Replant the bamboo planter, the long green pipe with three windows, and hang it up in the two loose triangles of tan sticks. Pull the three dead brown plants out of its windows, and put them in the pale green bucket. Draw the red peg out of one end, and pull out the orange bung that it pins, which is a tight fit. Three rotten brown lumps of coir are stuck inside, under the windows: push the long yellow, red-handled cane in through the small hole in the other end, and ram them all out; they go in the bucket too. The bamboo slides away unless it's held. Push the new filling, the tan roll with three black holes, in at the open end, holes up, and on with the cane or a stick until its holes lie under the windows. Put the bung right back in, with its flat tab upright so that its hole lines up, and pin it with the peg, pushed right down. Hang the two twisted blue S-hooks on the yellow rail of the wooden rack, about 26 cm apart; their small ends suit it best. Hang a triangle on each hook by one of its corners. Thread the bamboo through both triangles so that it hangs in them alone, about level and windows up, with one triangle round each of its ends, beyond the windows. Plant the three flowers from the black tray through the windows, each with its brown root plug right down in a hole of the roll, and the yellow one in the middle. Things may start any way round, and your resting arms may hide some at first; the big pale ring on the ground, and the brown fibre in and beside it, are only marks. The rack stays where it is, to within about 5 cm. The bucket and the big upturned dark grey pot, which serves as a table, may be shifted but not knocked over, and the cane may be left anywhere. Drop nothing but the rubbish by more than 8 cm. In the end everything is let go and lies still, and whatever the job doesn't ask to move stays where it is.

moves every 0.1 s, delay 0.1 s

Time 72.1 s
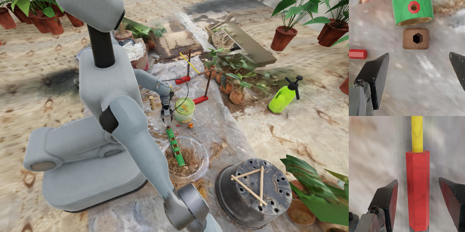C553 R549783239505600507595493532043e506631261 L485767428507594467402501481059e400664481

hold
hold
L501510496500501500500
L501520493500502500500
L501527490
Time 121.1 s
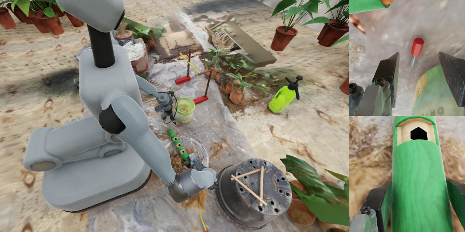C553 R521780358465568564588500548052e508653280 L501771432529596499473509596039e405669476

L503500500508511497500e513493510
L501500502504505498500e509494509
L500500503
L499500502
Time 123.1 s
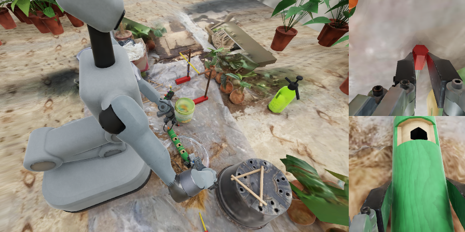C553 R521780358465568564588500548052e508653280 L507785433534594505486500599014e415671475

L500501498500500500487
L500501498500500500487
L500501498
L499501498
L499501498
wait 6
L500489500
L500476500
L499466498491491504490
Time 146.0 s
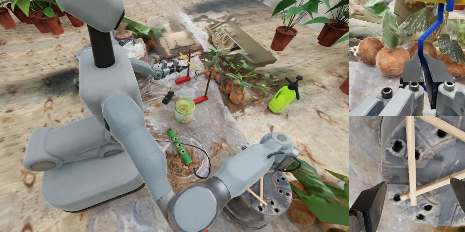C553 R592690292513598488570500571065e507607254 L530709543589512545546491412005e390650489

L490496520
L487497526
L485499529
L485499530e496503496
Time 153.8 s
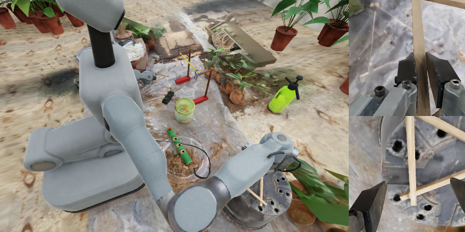C553 R592690292513598488570500571065e507607254 L449747548505567574600499494012e367659465

L567480469495511480490
L568484468493512475490
L559490471491511472490e493508479
L555493473490512470490e494510476
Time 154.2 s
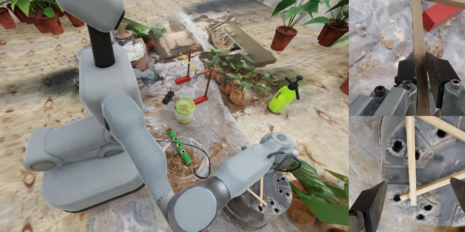C553 R592690292513598488570500571065e507607254 L477741534539566564592466480012e366661462

L545500478490511470490
L540504482490511470490
L536507483490511470490
L535508484490510470490
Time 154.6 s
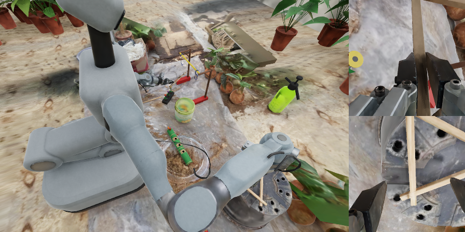C553 R592690292513598488570500571065e507607254 L499739523577547544561425473012e368666454

L536512484489510471490
L538513486489511472490
L538513500493507481490
L538514511495503489490
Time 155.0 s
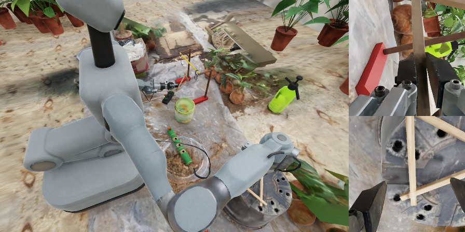C553 R592690292513598488570500571065e507607254 L516740515596514525519404479012e384675454

L533506513498502495490
L525506514
L511502509
L504500503e506502497
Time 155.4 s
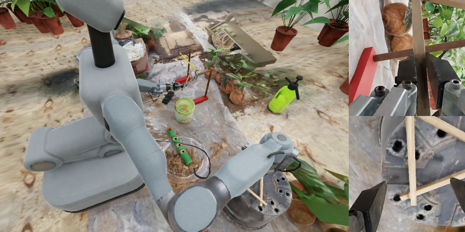C553 R592690292513598488570500571065e507607254 L527743519597508522512402482012e400679457

Le501502496
L499499503
L499498503
L500497503
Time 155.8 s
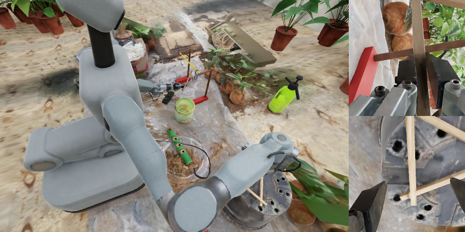C553 R592690292513598488570500571065e507607254 L528744519597508522512402482012e402680457

L500497503
L500497503
L500497503
L500497503
L500497503
L500498502
L500498502
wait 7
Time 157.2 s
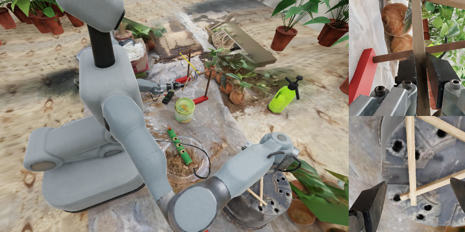C553 R592690292513598488570500571065e507607254 L528743519597508522512402482012e402680457

R501509498500500500488 L505497495
R502519496500500500488 L510494491
R502532492499500501473 L514492486
R504540490500500501479 L515493484
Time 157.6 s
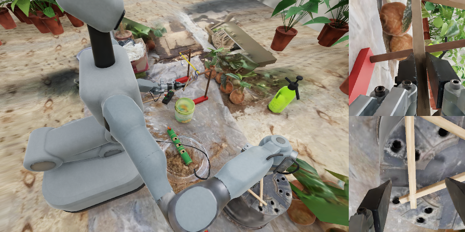C553 R593695291513598488570499571052e507608255 L531742518597508522512403481012e402680456

R502539491500500501478 L516496484
R501534492499500501488 L516498484
R501525497499500501490 L515503484
R500520498500500500495 L514505486
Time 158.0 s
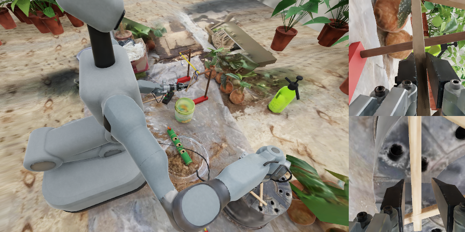C553 R594709289512598488570500571027e509611256 L537740513597508522512402482012e403682453

R500510499500500500474 L508511489
R498504498500500501476 L502514491
R500501500500500500486 L499516493
R500501501500500500489 L499515493
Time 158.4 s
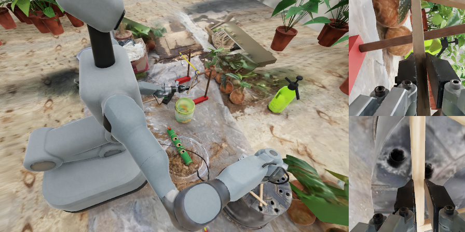C553 R594713288512598488570500571011e509612257 L539743510597507522512402482012e406683452

R500500501500500500489e502495501 L500509495
R500500500500500500489e502495501 L501505496
L501502497
L501501496
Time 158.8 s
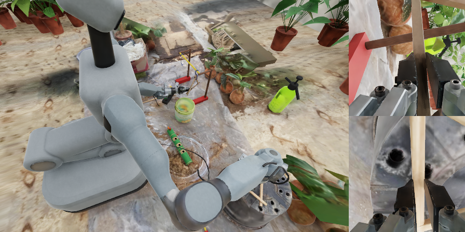C553 R594713288512598488570500571011e510611257 L539746509597508522512402482012e408683452

L501502496
L501502496
L500502496
L501502496
L501502496
L500502496
L500502496
L501502496
L501502497
L501502497
L501502496
L501502496
L501502496
L501502496
L501502496
L501502496
L500501498
hold
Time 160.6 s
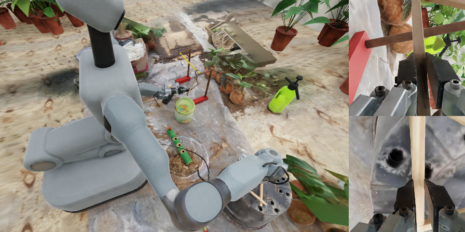C553 R594713288512598488570500571011e510611257 L539746509597508522512402482012e408683452

hold
R500487501 L500500499500500500535
R500474501 L500500499500500500535
R498465519501492496490 L488500501500500500529
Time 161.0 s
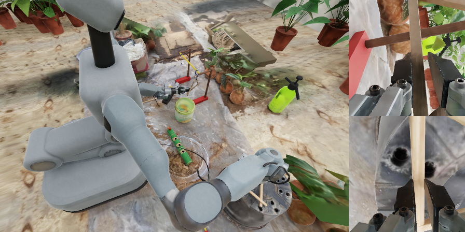C553 R594712288511599487570501571011e509610257 L539746509597508522512402482017e408683452

R493464536501485492490 L476500502500500500510
R486480556502477489490 L462489501
R483495569503471487490 L457475497
R476504572502469488490 L457464490501502500500
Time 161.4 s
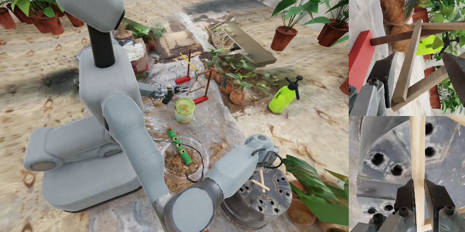C553 R592699302527596493551492585011e504607252 L528744508597508522512402482046e397681451

R475504572502470488490 L459459486503504501500
R475503571502471488490 L476452469511515505500
R475504570502471488490 L493448453517525510500e456463526
R475504571502470488490 L503442447520531511500e467458538
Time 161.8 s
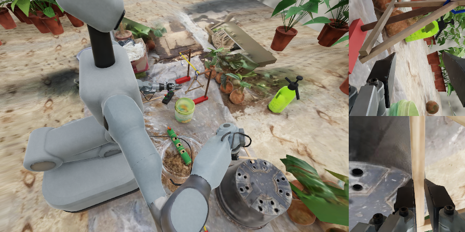C553 R584700330545589510509484598011e502608251 L515729498599514509516406470046e375670454

R474504571502470488490e506516506 L504441445521532511500
R474504570502471488490e508520508 L504444446522531511495
R475504570502471488490 L504446445520530511495
R476504570502471488490 L503460458514522508500
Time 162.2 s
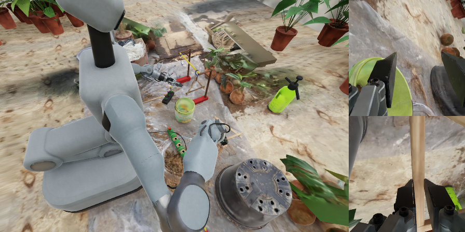C553 R576701358552578533464485592011e505613254 L516709477590535473511423438043e366652472

R476505568502472489490 L503471473510515504500
R476505567502472489490 L500489487505507502500e507471526
R479505565501472488490 L502494497e505473522
R479505565501472487490e517524525 L497504497
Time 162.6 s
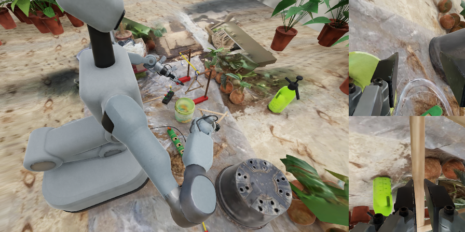C553 R567702387547568557427493568011e512620262 L517698468582543463503431428041e369641484

R480504565502472487490e518524528 L498502498
R481505565502472488490
R483504564501473487490 Le504487510
R484503564501473487490 Le504485511
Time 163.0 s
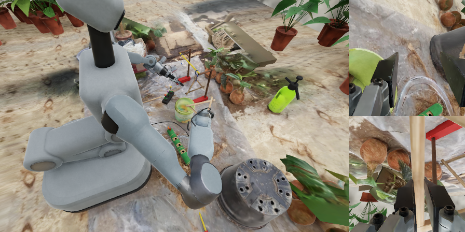C553 R557704414530558575406509532011e520628274 L517699468582543462503431428041e369637486

R483503565502472487490 L499502499
R486503564502473487490 L499502498
R486504564501473486490e520509556
R489503557501476487490e516507554
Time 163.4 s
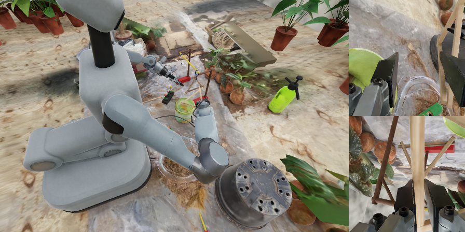C553 R548705441507552585404527491011e530631294 L517699467582544462503431428041e370634488

R492502551501480490490 Le503492506
R496503541501484491490 Le503491506
R496502535501486492490
R500502518500493496490
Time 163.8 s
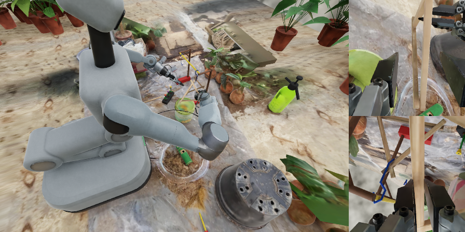C553 R542705461489551585416541465011e535633313 L517699468582544462503431427041e371632490

R503500506
R502500501
hold
hold
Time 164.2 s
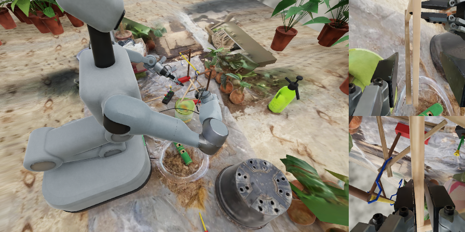C553 R542706464487551585418543462011e535632317 L517699467582544462503431428041e371632490

hold
hold
hold
hold
